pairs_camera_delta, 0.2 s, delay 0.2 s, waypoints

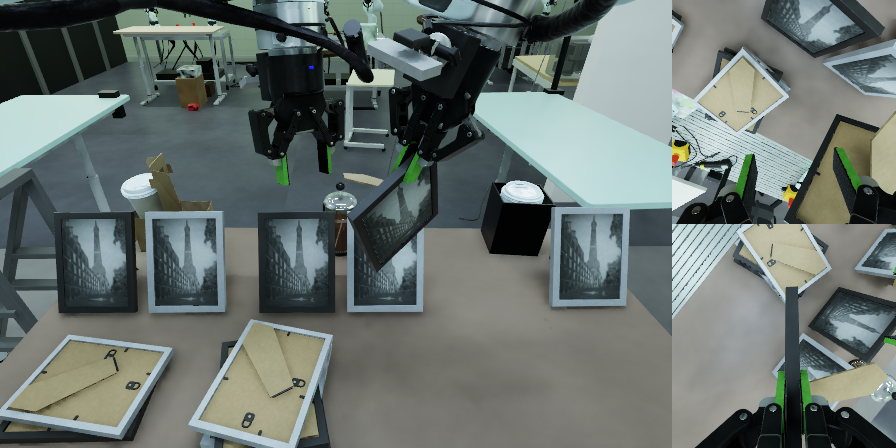R 93 -71 502, -33 80 51, -65 -58 49, 14. L -45 -73 567, 6 92 39, 78 -29 55, 72. Camera 565, 0 -84 -54

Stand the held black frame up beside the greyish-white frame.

R: position x=+120 y=-18 z=+120 rotation rx=-26.9 ry=+15.6 rz=+24.2 grip=-14 | L: position x=-150 y=+97 z=+15 rotation rx=+5.6 ry=+33.9 rz=+17.6 grip=+1
